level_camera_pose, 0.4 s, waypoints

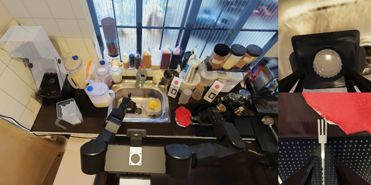R 498 1175 449, -2 100 1, 5 -1 100, 36. L -101 1335 686, 3 98 18, 98 1 -20, 64. Camera 1381, 0 84 54, 100 0 0
R625794362498600501505499600036 L475834421503598518598501480064

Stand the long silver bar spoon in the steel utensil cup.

R625794362499600501505499600000 L475834421503598517598501481065
